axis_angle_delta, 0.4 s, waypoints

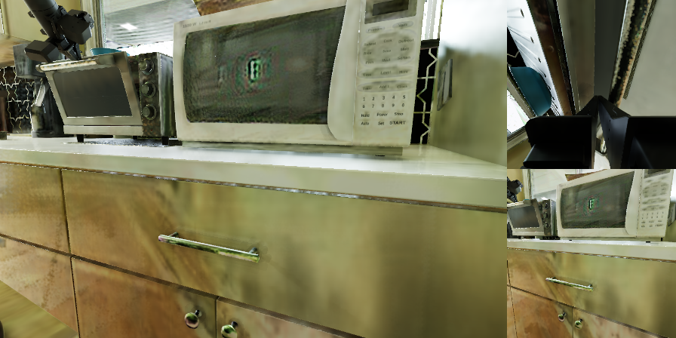R 375 200 236, 66 38 -65, -68 -9 -73, 0. Camera -45 -595 57, 86 49 -16, 49 -87 0

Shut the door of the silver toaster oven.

position: 1.8 0.2 0.5; rotation: -0.27 0.96 0.04 1.5
